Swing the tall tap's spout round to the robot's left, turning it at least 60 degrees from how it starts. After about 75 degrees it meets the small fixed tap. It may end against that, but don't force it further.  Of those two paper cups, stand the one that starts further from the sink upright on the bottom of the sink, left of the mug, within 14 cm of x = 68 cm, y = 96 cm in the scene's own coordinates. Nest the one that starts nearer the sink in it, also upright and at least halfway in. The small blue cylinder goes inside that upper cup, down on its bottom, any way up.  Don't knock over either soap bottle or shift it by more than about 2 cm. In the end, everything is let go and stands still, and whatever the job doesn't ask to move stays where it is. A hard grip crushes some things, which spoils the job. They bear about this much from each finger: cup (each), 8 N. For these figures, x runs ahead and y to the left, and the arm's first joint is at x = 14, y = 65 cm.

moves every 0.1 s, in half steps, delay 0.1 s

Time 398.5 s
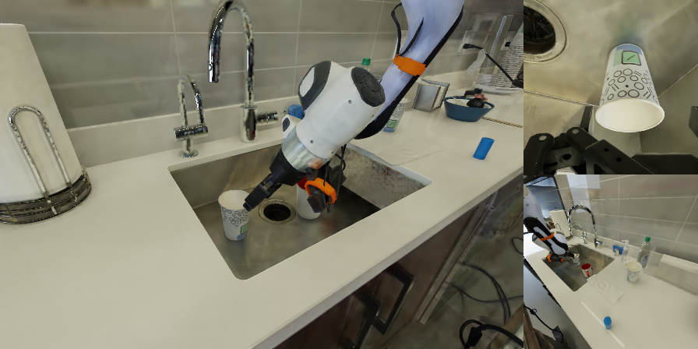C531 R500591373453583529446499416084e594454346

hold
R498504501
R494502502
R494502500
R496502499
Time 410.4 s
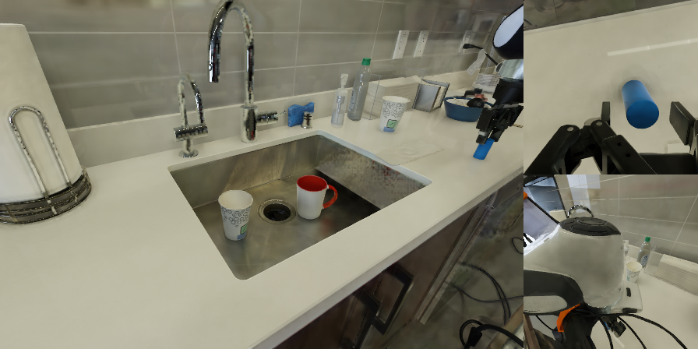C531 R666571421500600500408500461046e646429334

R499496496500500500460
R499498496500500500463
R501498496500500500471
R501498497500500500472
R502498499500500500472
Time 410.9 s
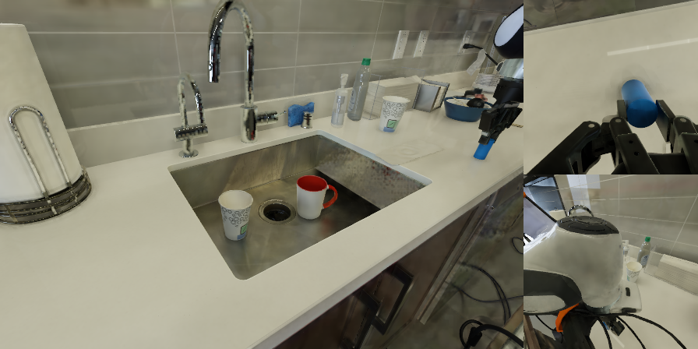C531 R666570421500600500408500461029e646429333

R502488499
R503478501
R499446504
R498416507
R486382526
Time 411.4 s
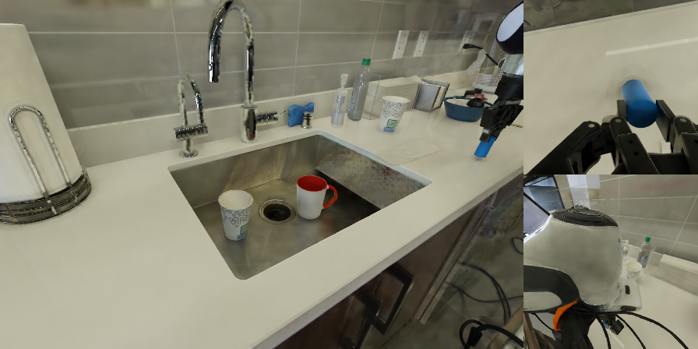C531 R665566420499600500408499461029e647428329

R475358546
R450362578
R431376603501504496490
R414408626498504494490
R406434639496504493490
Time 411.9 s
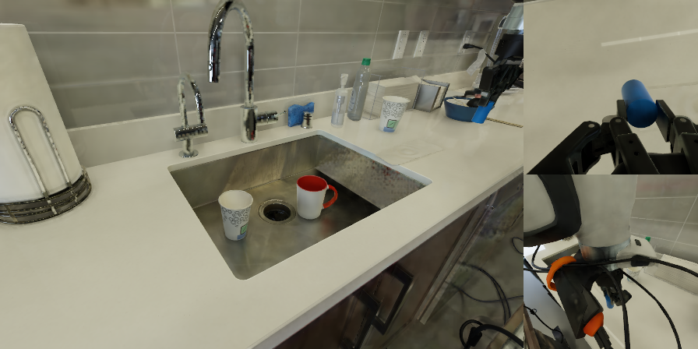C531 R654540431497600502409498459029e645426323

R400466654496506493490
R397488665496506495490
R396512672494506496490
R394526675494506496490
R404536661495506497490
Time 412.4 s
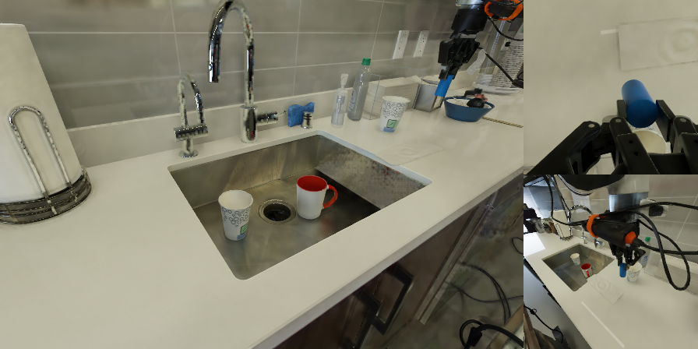C531 R634532453499600502409500459029e640430336

R414540647495506497490
R438538618495506497490
R457532592495508497490
R477526565497508499490
R490522546497508499490
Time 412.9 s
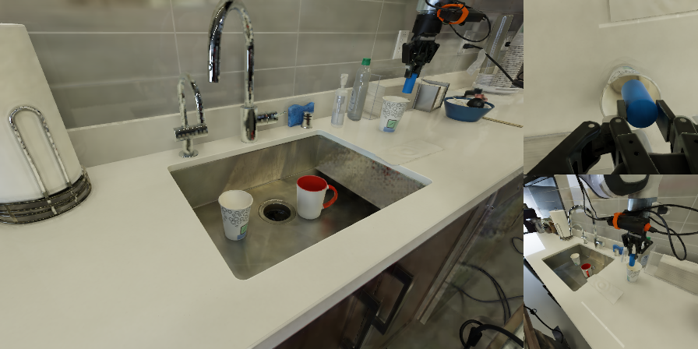C531 R622535470500600501409500459029e634439352

R494518532497506499490
R496518525497506499490
R497518522498506501490
R499522522498506501490
R498522520
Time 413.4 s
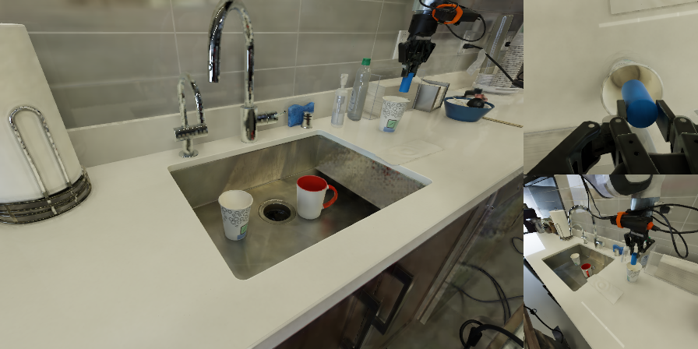C531 R622535472500600500408500460029e634441355

R501518515
R501510510
R501500504
R500494500
R499492496
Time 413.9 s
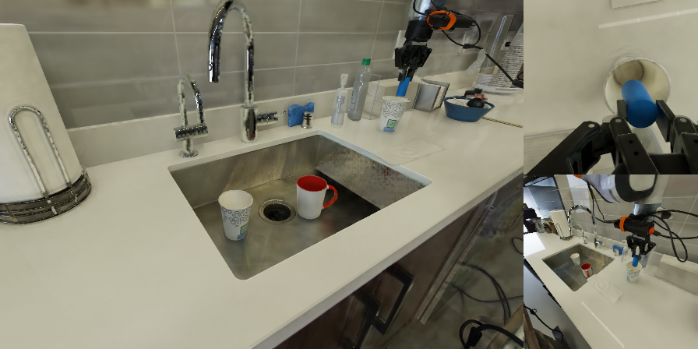C531 R622538475500600500408500462029e633444358

R498494494
R498496494
R499498492
R500498494
R502498493
R502498493
R502498493
R500498494
R500500494
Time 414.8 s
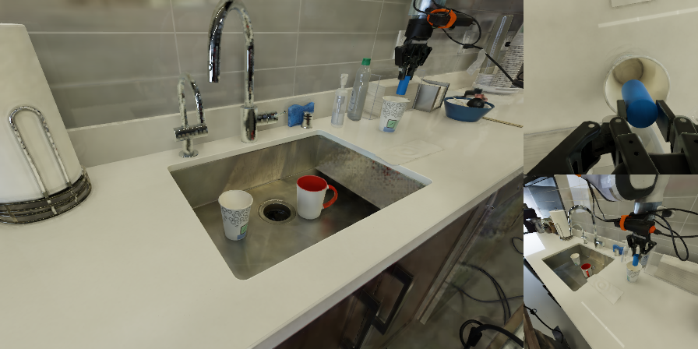C531 R622537475500600500408500461029e633444358

R500500494
R501502496
hold
hold
hold
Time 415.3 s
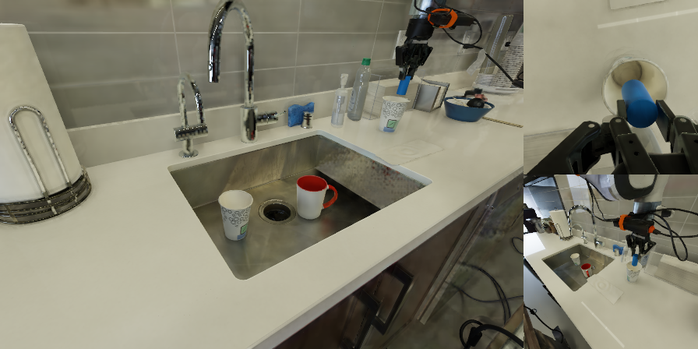C531 R622537474500600499408499461029e633443357

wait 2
R499512504
R497522505
R492548509
R488572515
R486594520
R487608523
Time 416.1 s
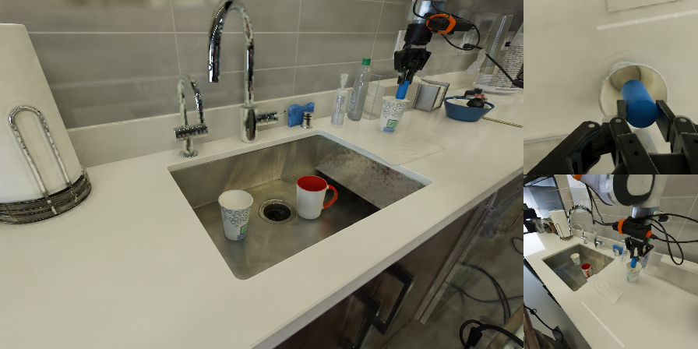C531 R621543473500600499408499461029e633444359

R490606520
R494596519
R496574514
R497554509
R498532511
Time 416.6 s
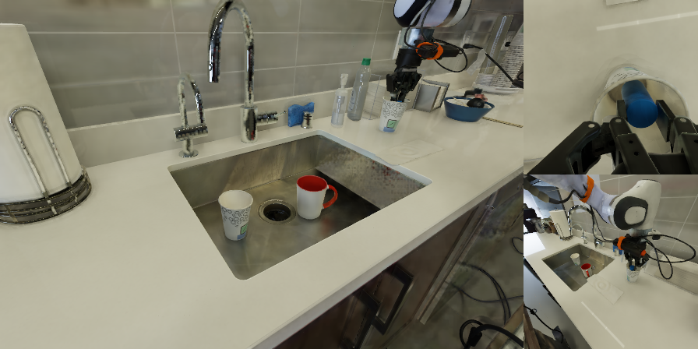C531 R620559473500600498408499461029e632448363

R498518511
R496510514
R496510514
R496510514
R496510514
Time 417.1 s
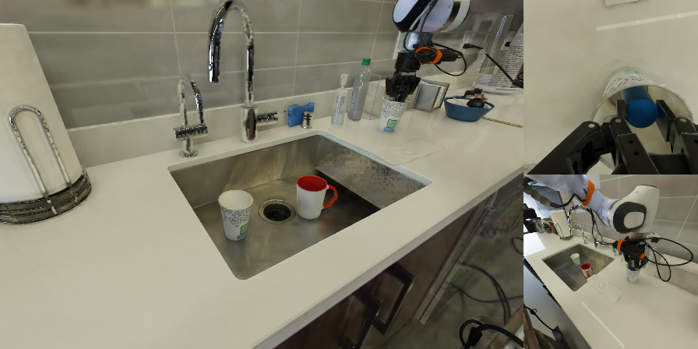C531 R620560473500600499408499461029e632449363

R498510511
R499510509
R501508508
R500504506
R500500506
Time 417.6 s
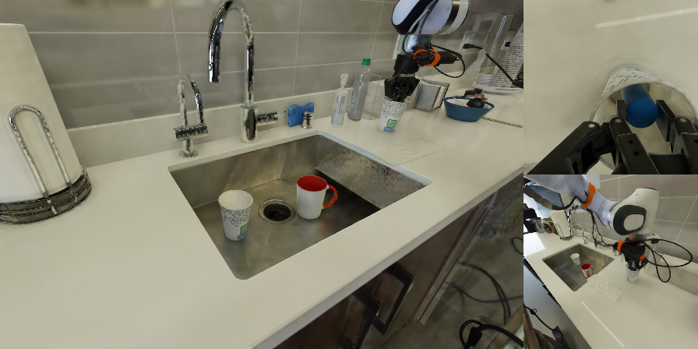C531 R619562474500600500408500461029e632449364

R499496504
R499494504
R499496504
hold
hold
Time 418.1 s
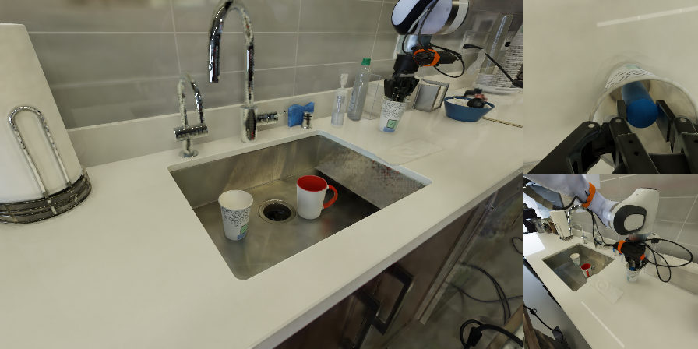C531 R619561474500600500408500461029e631450364

hold
hold
hold
hold
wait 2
R501498497499500498514
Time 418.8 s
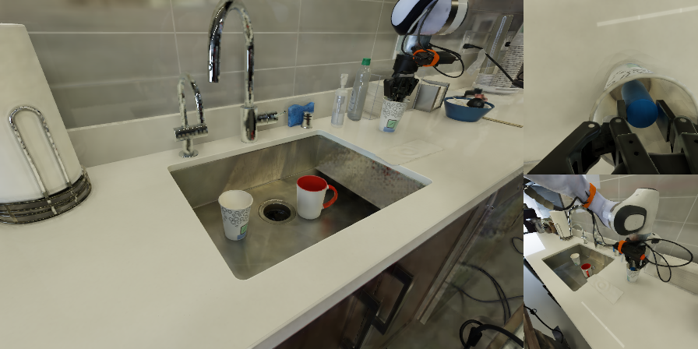C531 R619562475500600500408500461029e631450364

R501498497499500498505
R501498497499500498505
hold
R501486497
R501476497
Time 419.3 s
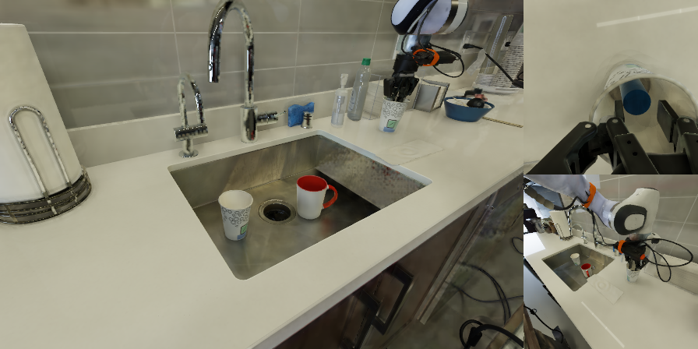C531 R619561474500600500408500462033e631450364

R503450497
R505428496
R514426480512494504540
R526432466523490511540
R538450443534484518540
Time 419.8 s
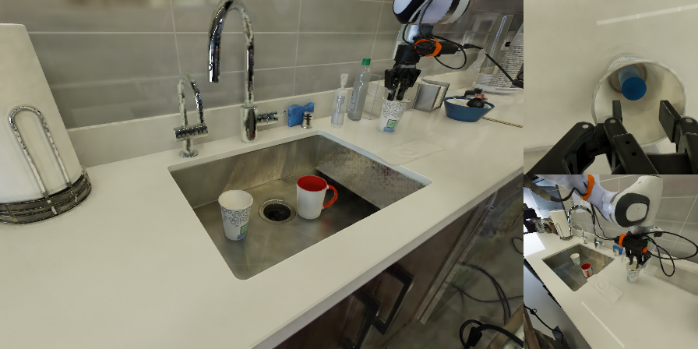C531 R619552476498600503408500461045e633446360

R547464425542478524539
R546478417544476525531
R539486415548476524523
R524502428550476523515
R512516443551476521506
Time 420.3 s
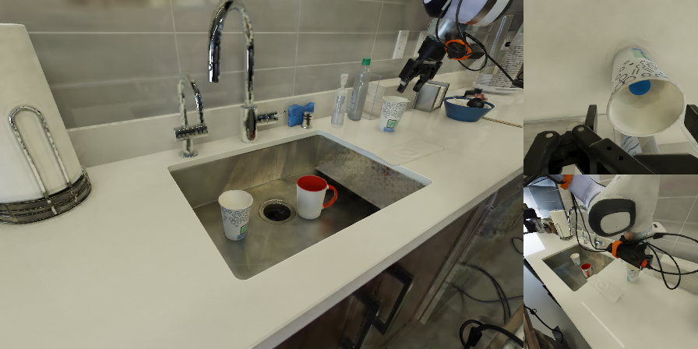C531 R625549470479594527413495451085e639437349

R507526459543478515500
R510532473536482507500
R514520480525488500500
R516510486517492494500
R517506488510494492500
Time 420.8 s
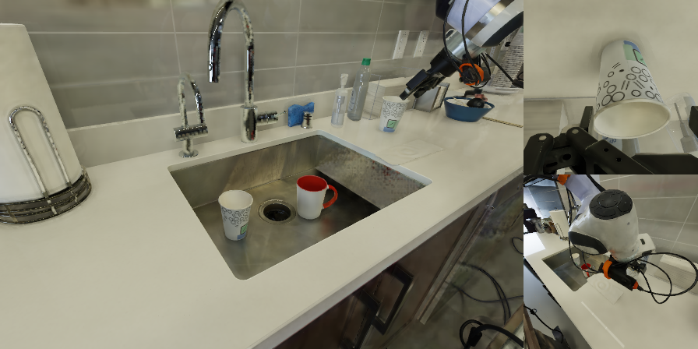C531 R624553467465584542418495443085e642434345

R517504488508496491500
R517504488508498491500
R518504490506498492500
R515504489504500492500
R511500490
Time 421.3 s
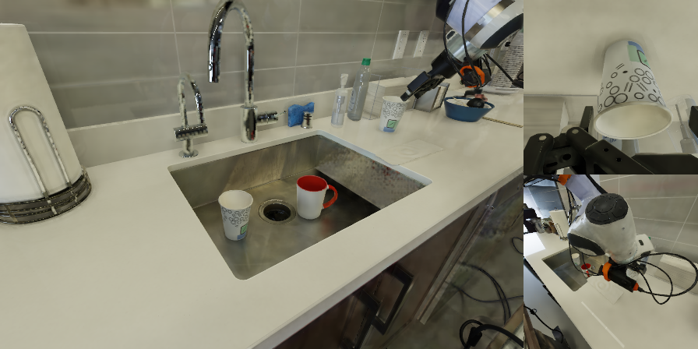C531 R625553467467584543419499441085e642434345

R506498492
R502494493
R501492496
R501492496
R499494498
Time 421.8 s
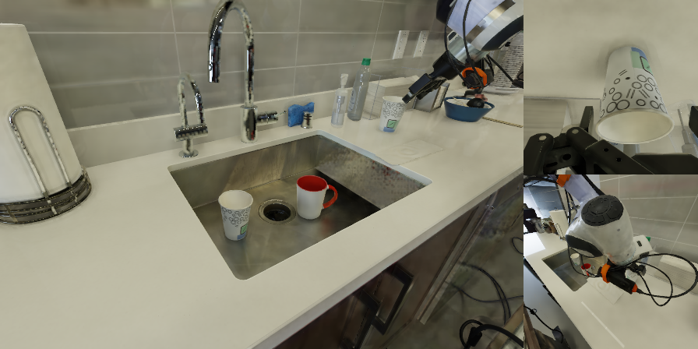C531 R626553466469584544419501442085e642434345

hold
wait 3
R495510504
R494516508
R487534519
R482550529
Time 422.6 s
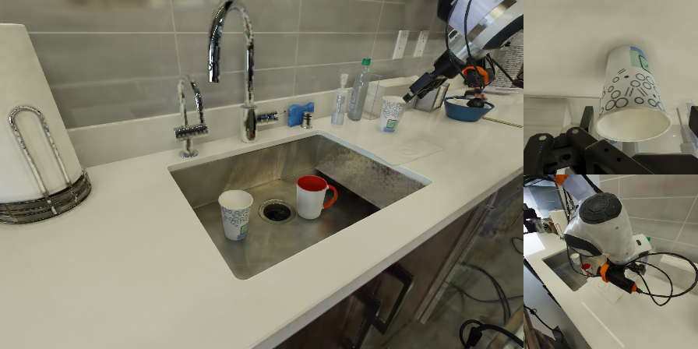C531 R625553465468584544419500441085e642434345

R477564539
R477570552
R479566558
R483560556
R486548553
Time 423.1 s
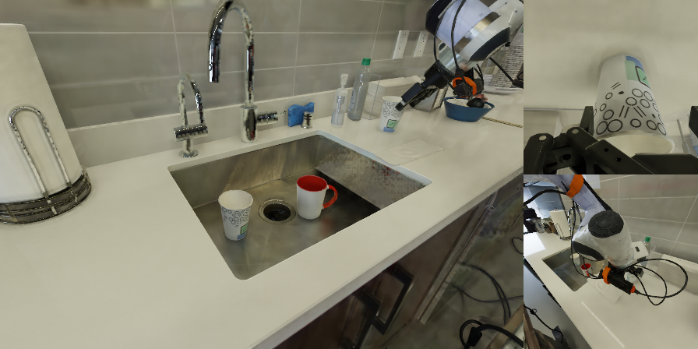C531 R622563468468585542419499441085e642438351

R489540548
R491528541
R493518536
R496512531
R496510527
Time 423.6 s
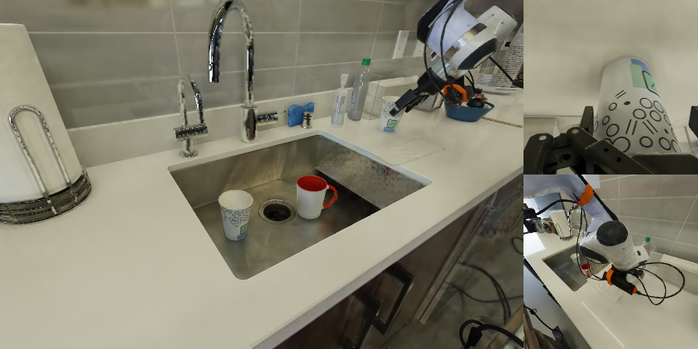C531 R621566471468585542419499441085e642441356

R498510524
R498510524
R499512522
R499510515
R497508509
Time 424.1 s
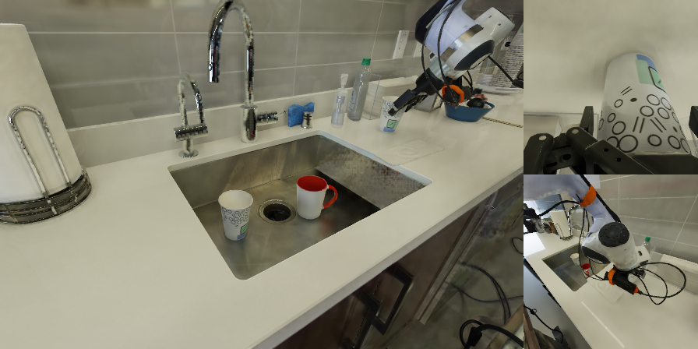C531 R621567473468584544419500442085e642443357

R497502505
hold
R501494497
R503494495
R503496495
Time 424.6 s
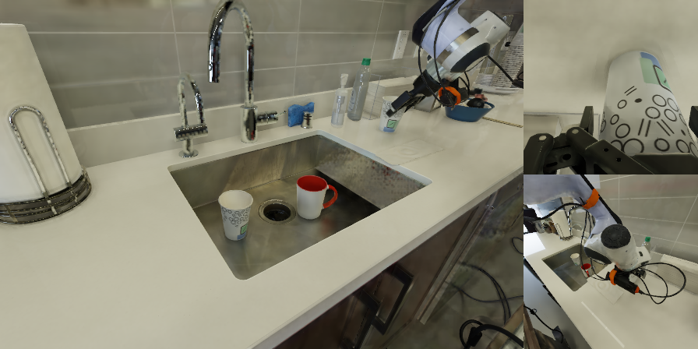C531 R620568474468584544419500442085e642444359

R503496495
R503496495
R503496495
R503496495
R503496495
R502496493
R500498494
R500498494
R499500492
R499502492
R500502494
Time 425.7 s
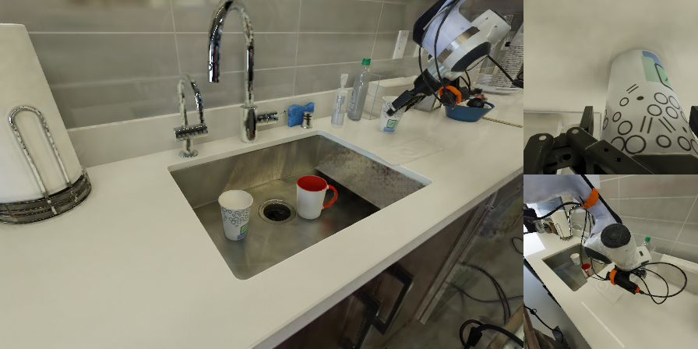C531 R620568474469584544419500442085e642443358

R499500496
hold
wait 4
R498502501501500502495
R497506503501500502495
R497504503
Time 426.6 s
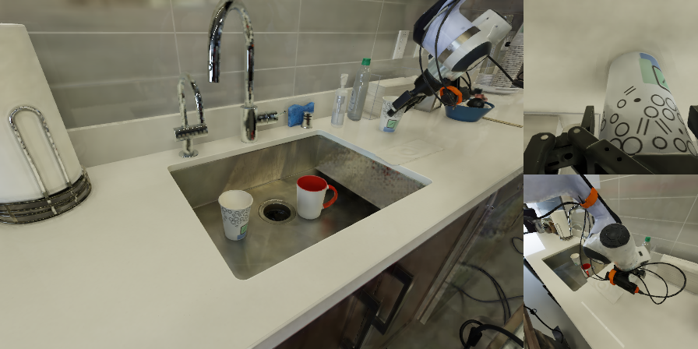C531 R620568474469584544419500442079e642443358

R497504503
R494500506
R491498511
R487492517
R484486522
R489470523
R492456520
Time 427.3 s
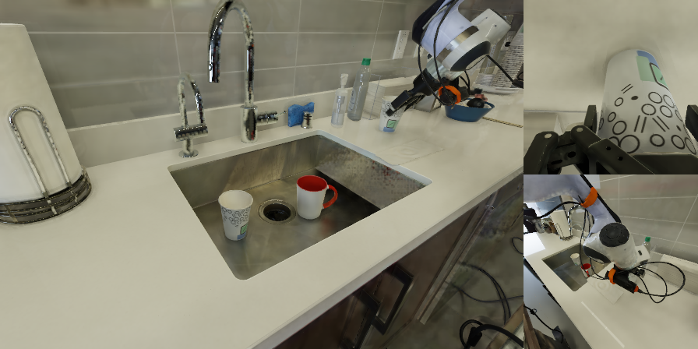C531 R619566474468584545419500442080e641442357

R501436510
R506422500
R510430492
R510444486
R507470483
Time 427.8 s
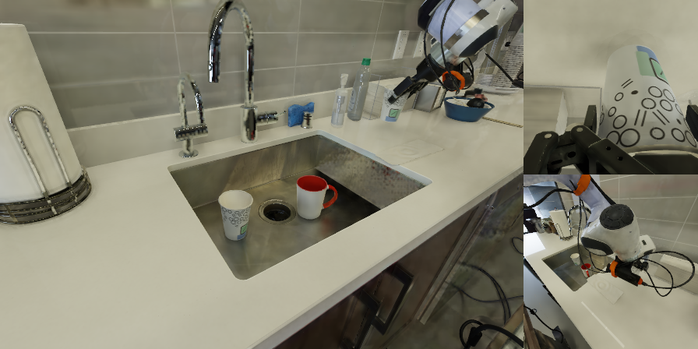C531 R620554476468583546419500442080e641439353

R504490486
R501502491
R501506496
R499506498
hold
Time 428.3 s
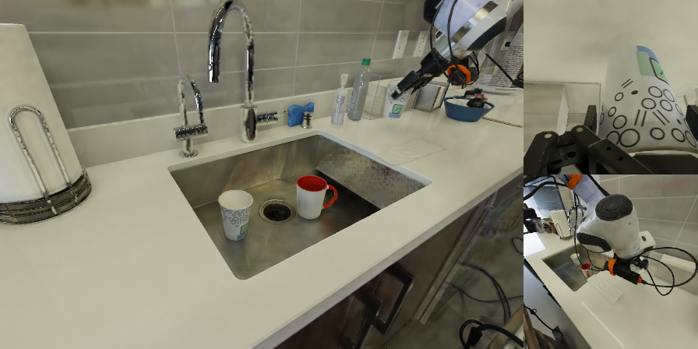C531 R620553474468583545419500442080e641437350

hold
hold
hold
R494500494
R485498486
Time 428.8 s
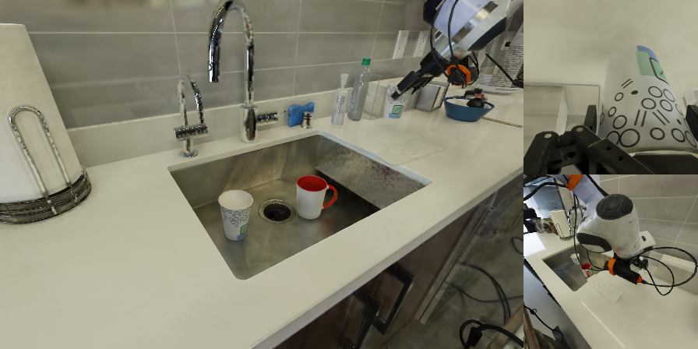C531 R620553474468584544419500442080e640437349

R463494458500498500500
R442488435
R412480403
R391472383504500499500
R373470374504498499500
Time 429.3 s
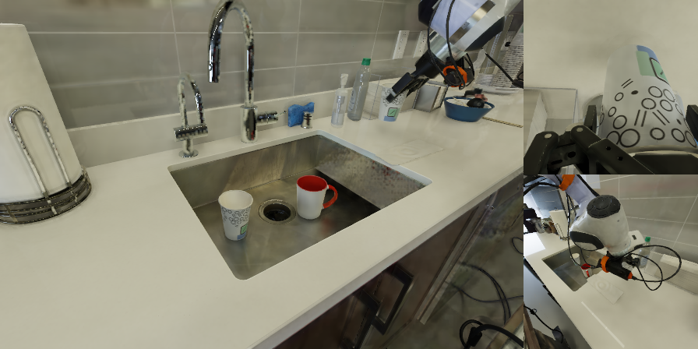C531 R608553464466585542421498439080e638434345

R365472370506496498500
R361478382506492498500
R359484394506488498500
R354490410504484499500
R349494422504484501500
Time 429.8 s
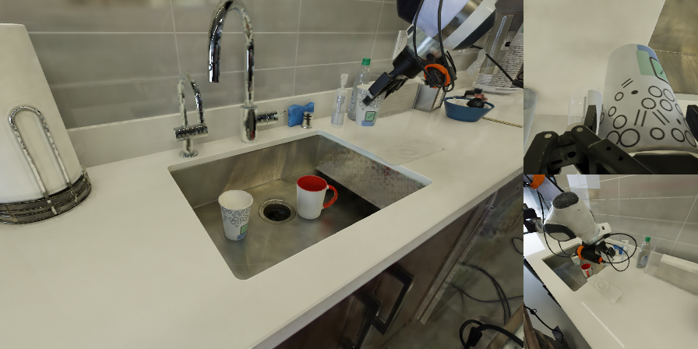C531 R576551440462585537427498431080e631430333

R349498426506482498500
R349500428506482498500
R350506424506482498500
R350510420506482498500
R351516415506482500500
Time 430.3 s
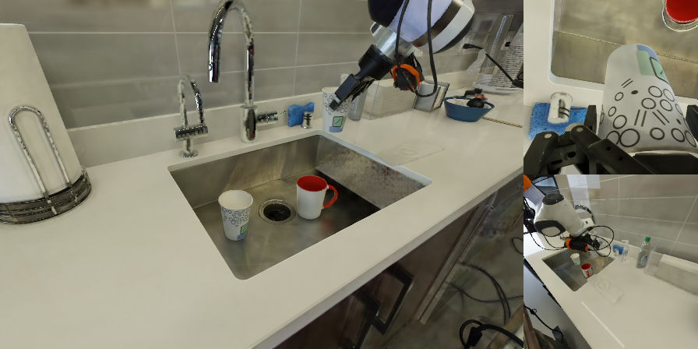C531 R549550425458585532437498422080e625430330

R352520411506482500500
R354522410506484500500
R352524411504486501500
R349524416505492503500
R344526420505498503500
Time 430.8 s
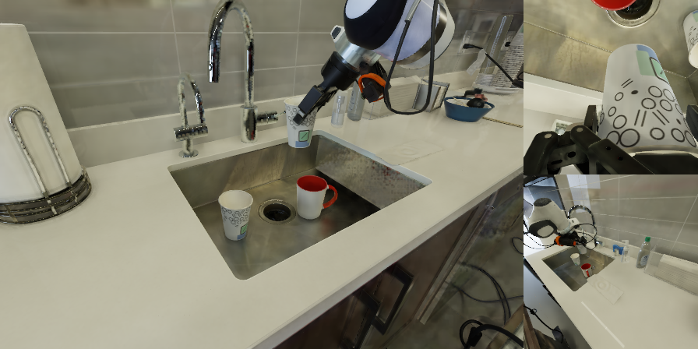C531 R523554404455585527447499415080e616432328

R339530423506502504500
R335534423506502504500
R342552431508502504500
R351570440508502504500
R385592465508502504500
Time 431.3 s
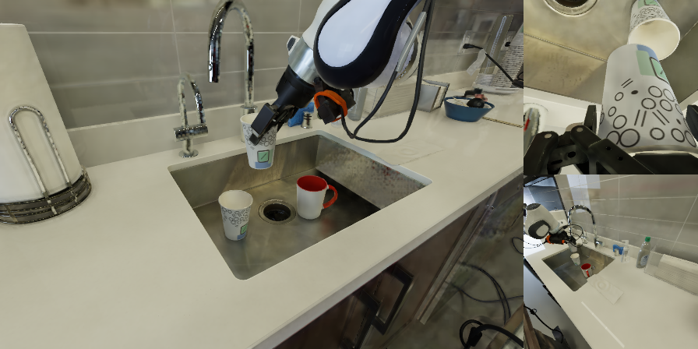C531 R497560384455585526447498415080e601438322

R411606486509502503500
R442596509509502503500
R460576518508502504500
R468546519506500504500
R472520516504500505500
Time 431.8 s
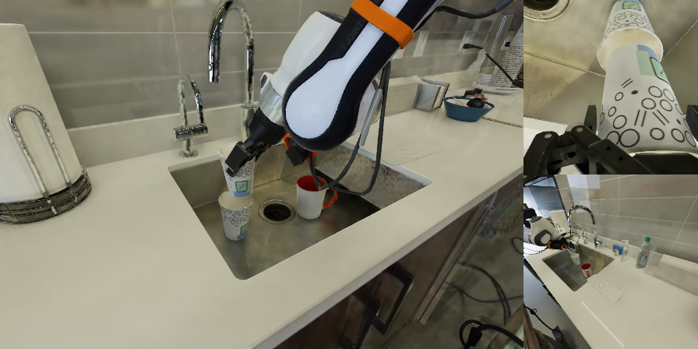C531 R489575380456585528446501416080e588447320

R475504513502500506500
R476498510502500506500
R480500509502500506500
R481502506
R484504508
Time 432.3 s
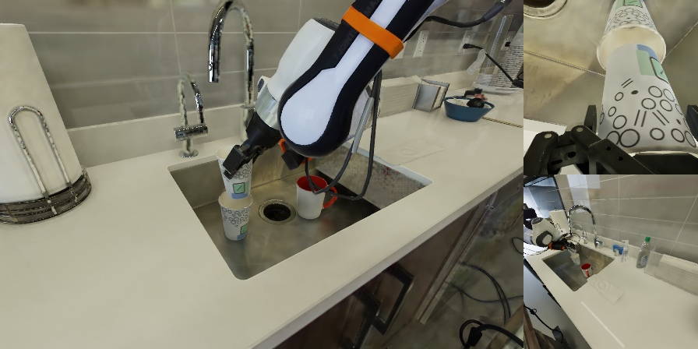C531 R488575381455585529446500416080e586449321

R489506506
R493508504
R496504501
hold
hold
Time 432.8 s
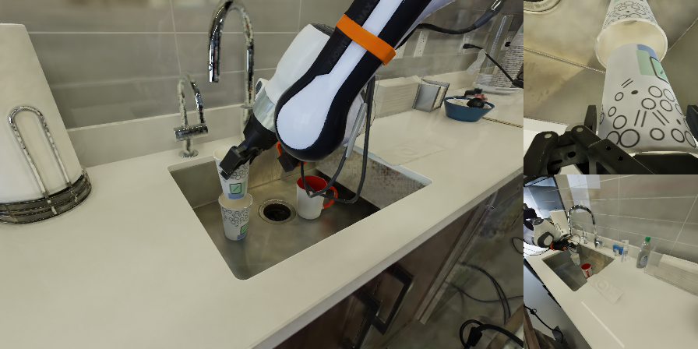C531 R486576382454584529446500416080e585451322

hold
R502496499
R504498499
R504498499
R504498499
R504498499
R504498499
R504498499
R504498499
R504498499
R504498499
R504498499
R504498499
R502510499
R500520500
R498542501
R496566501
R495584504
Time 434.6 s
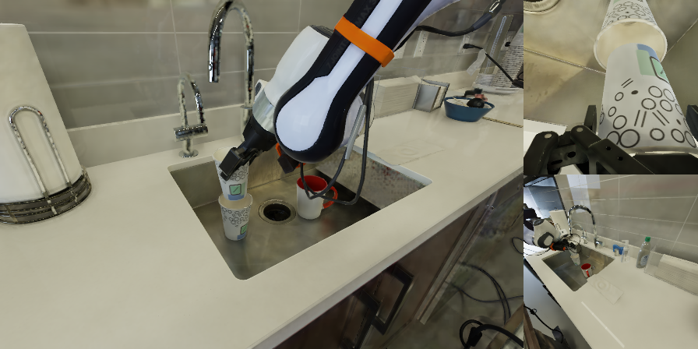C531 R486578381455584529446500416080e584452323

R494594506
R490588508
R486578509
R485562507
R485550505
